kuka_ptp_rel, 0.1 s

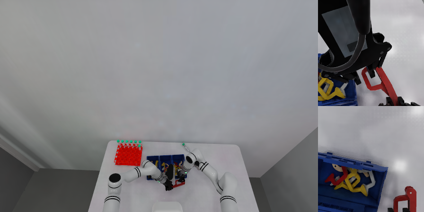R joints 61 98 -118 -58 68 83 114, 373 -94 98, -5 19 -98, -97 -26 -1, 19. L joints -70 -101 -33 -57 -100 53 233, 329 -40 73, -6 -44 -90, -99 14 0, 12. Camera -58 28 1317, 68 1 -73, -1 -100 -2

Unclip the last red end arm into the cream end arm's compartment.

R: PTP_REL {A1 -0.18, A2 0.75, A3 -0.37, A4 0.91, A5 -0.40, A6 -0.96, A7 -0.46}
R: GRIP(19.6)
L: PTP_REL {A1 -0.02, A2 -0.04, A3 0.00, A4 0.05, A5 -0.01, A6 0.01, A7 0.03}
L: GRIP(0.0)
